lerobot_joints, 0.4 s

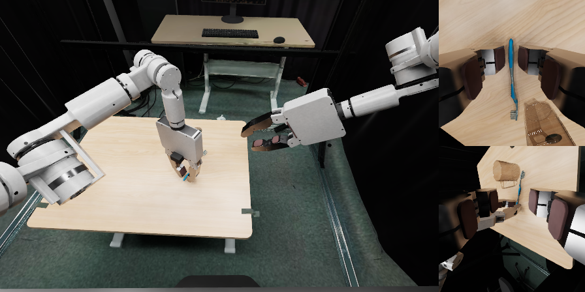R joints 30 87 78 74 -107 -66 142, 570 -115 203, 22 76 -61, -18 -58 -79, 61. L joints -149 -99 142 -53 142 -99 -16, 545 125 9, 0 0 -100, 54 84 1, 32. Torso joints 138. Base. Camera 63 -2 732, 67 -1 -74, -1 -100 1
{"right_j1.pos": 30.4, "right_j2.pos": 87.4, "right_j3.pos": 78.3, "right_j4.pos": 74.2, "right_j5.pos": -107.4, "right_j6.pos": -65.6, "right_j7.pos": 142.2, "right_grip.pos": 61, "left_j1.pos": -148.6, "left_j2.pos": -99.2, "left_j3.pos": 142.1, "left_j4.pos": -52.9, "left_j5.pos": 141.7, "left_j6.pos": -99.3, "left_j7.pos": -15.7, "left_grip.pos": 32, "t1.pos": 137.5, "forward.pos": 0.0, "left.pos": 0.0, "turn_left.pos": 0.0}

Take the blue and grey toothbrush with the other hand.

{"right_j1.pos": 30.4, "right_j2.pos": 87.4, "right_j3.pos": 78.3, "right_j4.pos": 74.2, "right_j5.pos": -107.4, "right_j6.pos": -65.6, "right_j7.pos": 142.2, "right_grip.pos": 60, "left_j1.pos": -148.3, "left_j2.pos": -99.3, "left_j3.pos": 142.1, "left_j4.pos": -52.7, "left_j5.pos": 141.9, "left_j6.pos": -99.0, "left_j7.pos": -15.8, "left_grip.pos": 20, "t1.pos": 137.5, "forward.pos": 0.0, "left.pos": 0.0, "turn_left.pos": 0.0}
